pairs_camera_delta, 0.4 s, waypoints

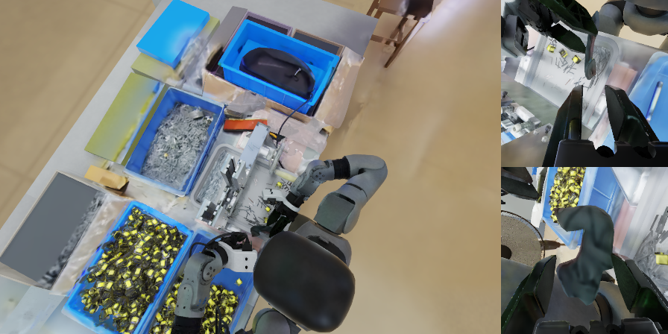R 61 187 711, -58 79 19, -3 -26 96, 57. L -17 203 653, 53 -9 84, -2 99 12, 22. Camera 853, 0 -27 -96

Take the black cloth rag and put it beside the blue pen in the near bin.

R: position x=+0 y=+2 z=-2 rotation rx=-0.3 ry=-0.3 rz=-0.3 grip=-7 | L: position x=+0 y=+0 z=+0 rotation rx=+0.0 ry=+0.0 rz=-0.1 grip=+1
